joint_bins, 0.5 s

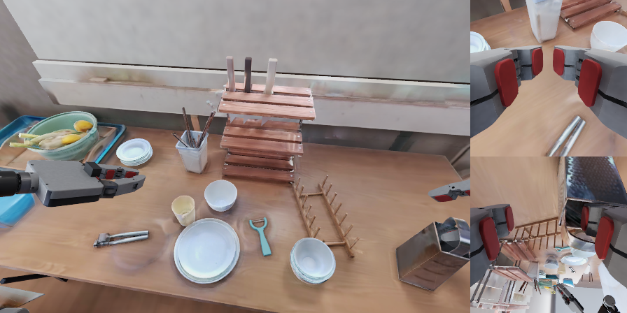R joints -56 35 -79 86 81 -118 -68, 372 -538 192, 21 46 -86, -95 31 -7, 106. L joints -106 -81 92 -126 -37 96 17, 536 303 159, 58 -50 -65, -66 -75 -1, 22. Torso joints 58. Base. Camera 78 -1 714, 71 0 -71, -1 -100 0

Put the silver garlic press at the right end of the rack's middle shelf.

124 127 137 118 129 128 117 255 128 128 128 128 128 128 128 54 128 128 128 128
